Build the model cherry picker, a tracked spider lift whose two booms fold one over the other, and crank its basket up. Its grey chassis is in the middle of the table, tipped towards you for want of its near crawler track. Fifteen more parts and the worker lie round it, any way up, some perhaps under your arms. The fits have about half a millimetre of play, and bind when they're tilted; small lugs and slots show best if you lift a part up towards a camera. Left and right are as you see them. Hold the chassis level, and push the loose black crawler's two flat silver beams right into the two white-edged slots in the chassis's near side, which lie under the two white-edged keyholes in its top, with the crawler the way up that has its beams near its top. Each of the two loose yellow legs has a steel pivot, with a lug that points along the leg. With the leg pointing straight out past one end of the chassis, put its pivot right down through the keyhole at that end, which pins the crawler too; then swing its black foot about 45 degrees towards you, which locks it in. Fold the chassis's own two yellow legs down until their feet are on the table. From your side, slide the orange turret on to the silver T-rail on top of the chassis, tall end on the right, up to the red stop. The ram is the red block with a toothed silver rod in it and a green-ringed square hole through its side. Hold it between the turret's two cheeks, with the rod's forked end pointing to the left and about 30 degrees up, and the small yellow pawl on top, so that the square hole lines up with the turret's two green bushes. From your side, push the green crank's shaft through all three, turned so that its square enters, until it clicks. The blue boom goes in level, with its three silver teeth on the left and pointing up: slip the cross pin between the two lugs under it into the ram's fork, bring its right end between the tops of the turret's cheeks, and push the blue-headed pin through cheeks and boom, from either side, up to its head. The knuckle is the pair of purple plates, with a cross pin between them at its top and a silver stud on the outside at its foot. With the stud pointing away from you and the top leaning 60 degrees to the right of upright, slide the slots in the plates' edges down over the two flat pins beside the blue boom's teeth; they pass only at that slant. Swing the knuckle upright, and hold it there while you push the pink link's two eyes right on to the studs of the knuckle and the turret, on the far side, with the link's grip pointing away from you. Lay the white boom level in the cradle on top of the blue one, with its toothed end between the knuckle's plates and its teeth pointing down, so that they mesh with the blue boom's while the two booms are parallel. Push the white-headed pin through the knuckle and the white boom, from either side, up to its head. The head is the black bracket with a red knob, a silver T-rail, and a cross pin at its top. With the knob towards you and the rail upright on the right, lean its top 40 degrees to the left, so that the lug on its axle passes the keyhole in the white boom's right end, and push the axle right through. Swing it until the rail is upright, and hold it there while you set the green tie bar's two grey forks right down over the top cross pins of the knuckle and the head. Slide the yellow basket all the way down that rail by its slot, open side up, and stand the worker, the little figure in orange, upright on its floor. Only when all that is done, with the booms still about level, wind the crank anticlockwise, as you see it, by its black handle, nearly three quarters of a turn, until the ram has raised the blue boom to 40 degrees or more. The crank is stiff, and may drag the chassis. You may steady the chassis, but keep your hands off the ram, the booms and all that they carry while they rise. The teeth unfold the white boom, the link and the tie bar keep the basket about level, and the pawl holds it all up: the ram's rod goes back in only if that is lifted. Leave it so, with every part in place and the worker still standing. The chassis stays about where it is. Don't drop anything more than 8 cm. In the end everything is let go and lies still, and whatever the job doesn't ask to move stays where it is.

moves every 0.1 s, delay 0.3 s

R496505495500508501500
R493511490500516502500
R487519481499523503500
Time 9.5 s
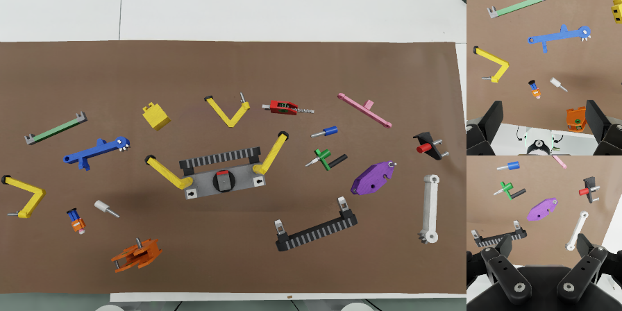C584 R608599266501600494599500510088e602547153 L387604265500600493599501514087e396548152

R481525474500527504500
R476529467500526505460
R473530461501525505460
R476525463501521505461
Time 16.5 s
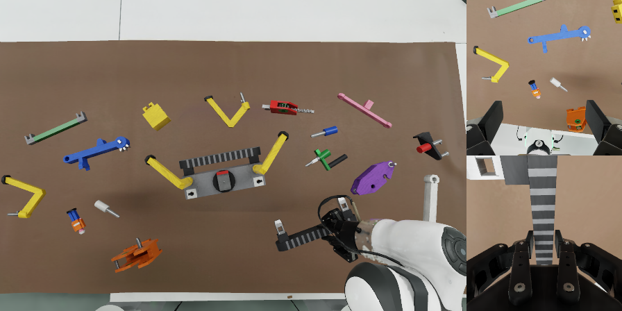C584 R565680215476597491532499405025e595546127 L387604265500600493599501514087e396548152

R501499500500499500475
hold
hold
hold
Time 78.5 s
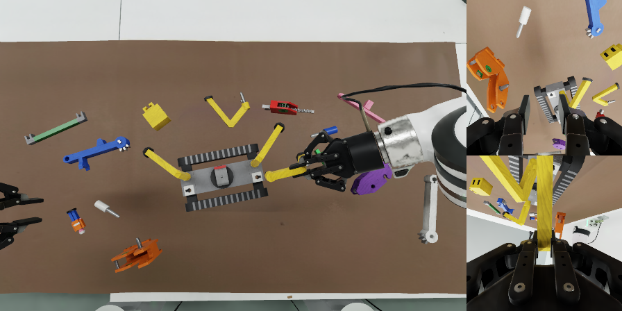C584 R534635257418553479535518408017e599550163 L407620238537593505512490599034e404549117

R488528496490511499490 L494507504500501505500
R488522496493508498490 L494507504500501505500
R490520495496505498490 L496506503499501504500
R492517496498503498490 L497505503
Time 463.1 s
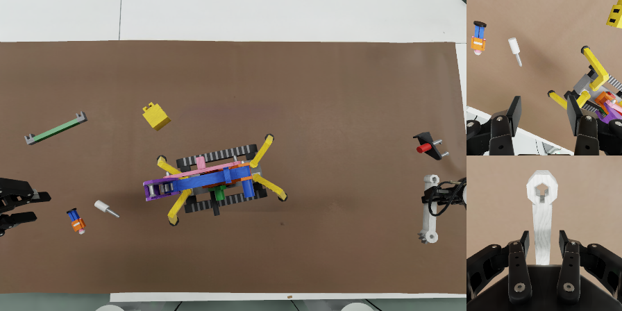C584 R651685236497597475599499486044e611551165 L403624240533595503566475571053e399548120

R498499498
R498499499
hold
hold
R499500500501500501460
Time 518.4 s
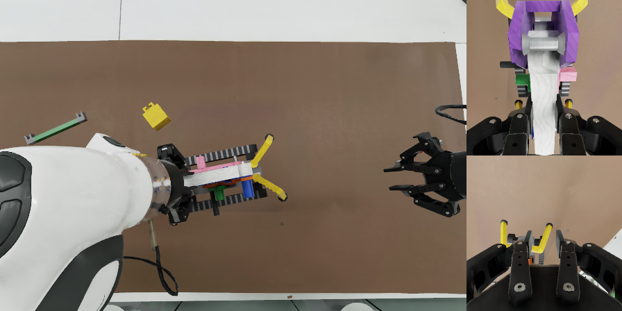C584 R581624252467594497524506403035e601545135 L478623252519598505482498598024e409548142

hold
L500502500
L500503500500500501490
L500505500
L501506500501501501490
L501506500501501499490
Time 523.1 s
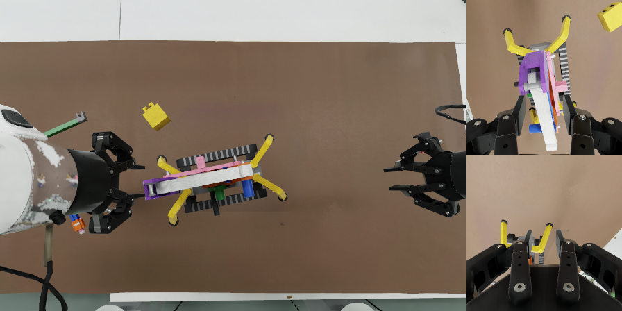C584 R581624252467594497524506403035e601545135 L458605251517599501500499600044e407547137

L465506478499510497500
L465508477499510497500
L460512476499511496500
L469509478499509496500
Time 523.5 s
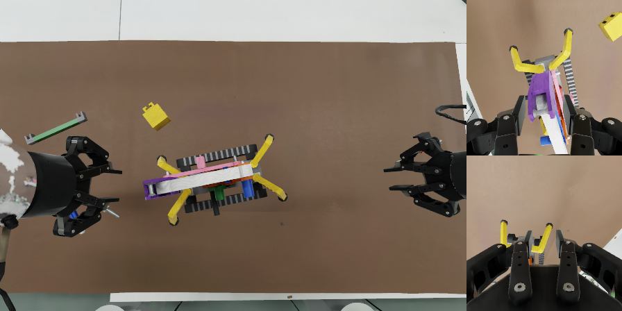C584 R581624252467594497524506403035e601545135 L446607249517599498509500600044e406547134

L469512479499509496500
L469515478499510496500
L464519477499511496500
L472515480499509496500
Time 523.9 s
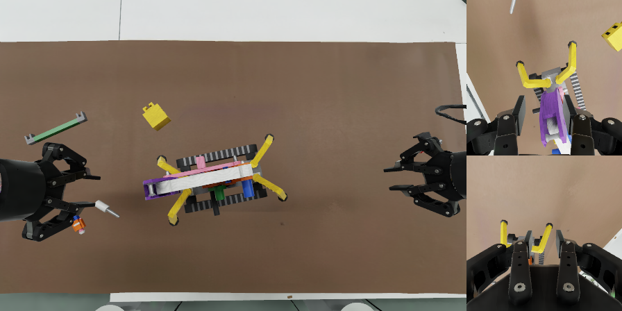C584 R581624252467594497524506403035e601545135 L435610247517598496517501599044e405547131

L472518481500508496500
L471521481500509496500
L467525481500510496500
L474520485501508497500
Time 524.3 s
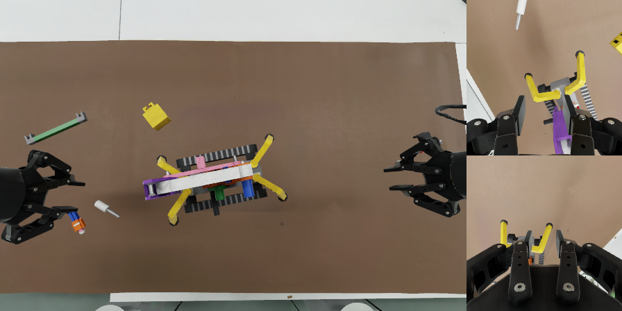C584 R581624252467594497524506403035e601545135 L425615245518598493524502597044e404547129

L475524486502508497500
L475528487502509498500
L471533486502510498500
L476526487502508499500
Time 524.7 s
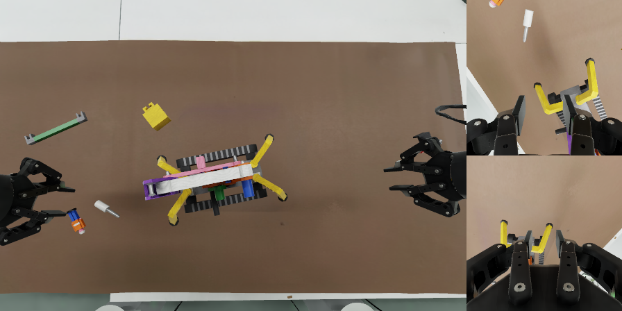C584 R581624252467594497524506403035e601545135 L416622242520597491530503595044e404547129

L477529487502508498500
L478533488502509499500
L475539488502510499500
L481531490501508499500
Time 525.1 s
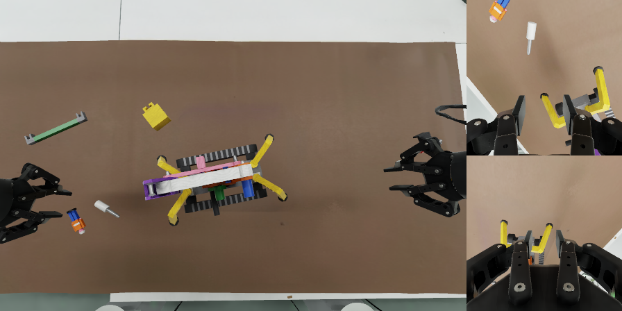C584 R581624252467594497524506403035e601545135 L409630240521597490536502593044e403547129

L483535491501508498500
L484538494501508498500
L482545494501509498500
L486537495500508498500
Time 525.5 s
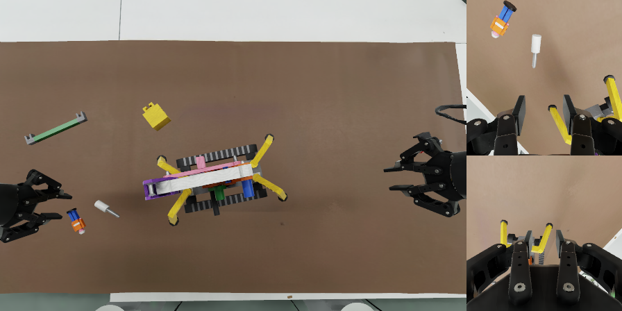C584 R581624252467594497524506403035e601545135 L404640238521597489542501591044e402547129

L488539495500507498500
L489541496500507498500
L490545496500507498500
L491538495500506499500
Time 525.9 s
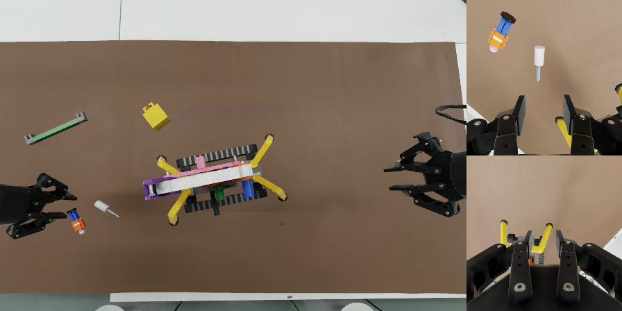C584 R581624252467594497524506403035e601545135 L400650237521597488547500588044e401547133

L494535495500504499500
L496529496500503499500
L497526496500503499500
L498523495501503499500
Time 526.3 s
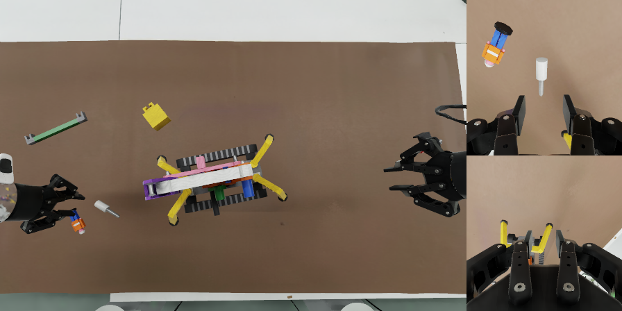C584 R581624252467594497524506403035e601545135 L398662237521597487550500587044e400547138

L499520496501503499500
L500517496501503498500
L501515496501503498500
L502514496501503498500
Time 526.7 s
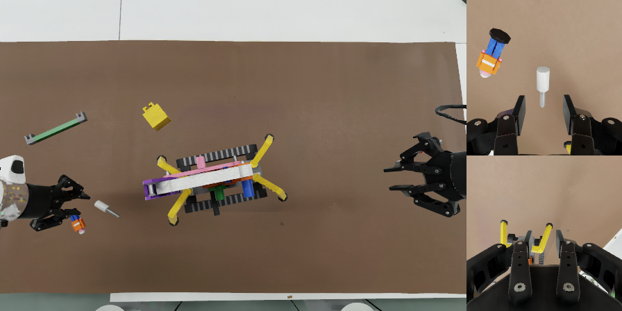C584 R581624252467594497524506403035e601545135 L397668237521597487550501586044e399547141

L502514497
L503514497
L503511497
L504509497
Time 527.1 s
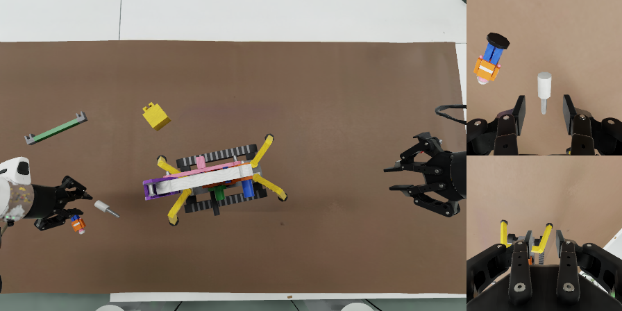C584 R581624252467594497524506403035e601545135 L397671237520597487551501586044e398547143

L504506497
L504505497
L504504497
L504504497
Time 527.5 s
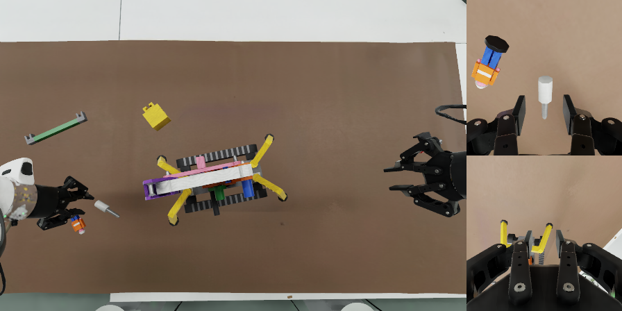C584 R581624252467594497524506403035e601545135 L397673236520597487551501586044e398547144

L504503498
L504502499
L503501500
hold
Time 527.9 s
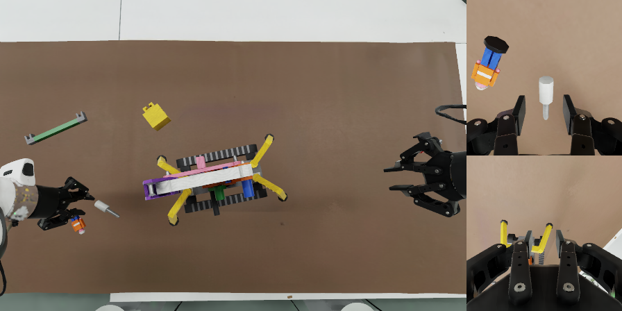C584 R581624252467594497524506403035e601545135 L397674236521597487552500585044e398547144

hold
hold
hold
hold
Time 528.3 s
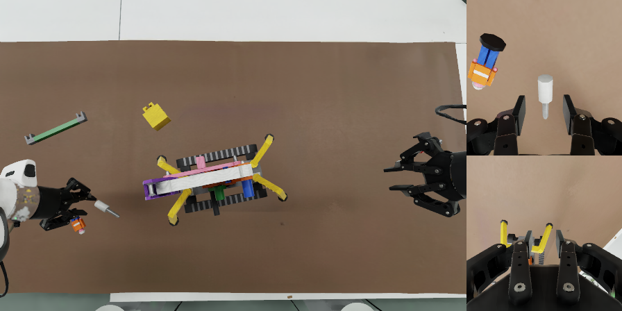C584 R581624252467594497524506403035e601545135 L398674236522597487553499585044e398547144

L501508499
L503515498
L504520497
L505521497
L504519497
L504515498
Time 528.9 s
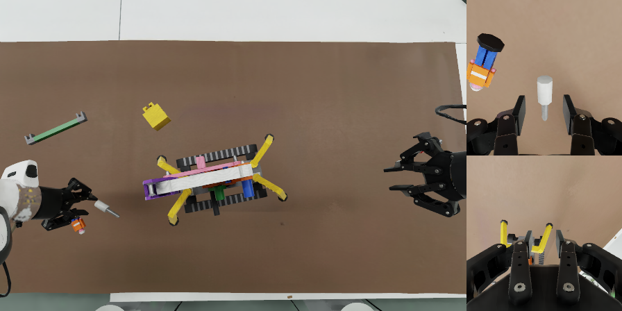C584 R581624252467594497524506403035e601545135 L398677235522597488552499585044e398547145

L503512499
L503511499
L503510499
L503511499499499500500
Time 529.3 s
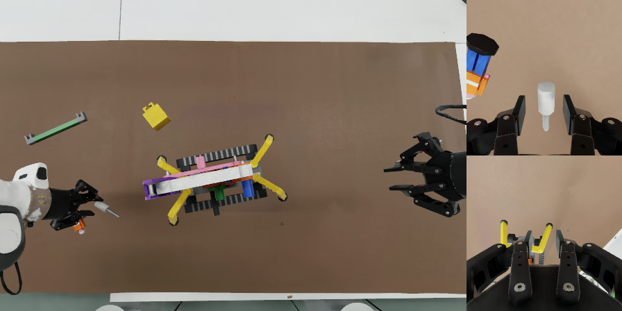C584 R581624252467594497524506403035e601545135 L399682235522597488552499585044e397547148

L503508499
L502505500
L502503501
L502501501
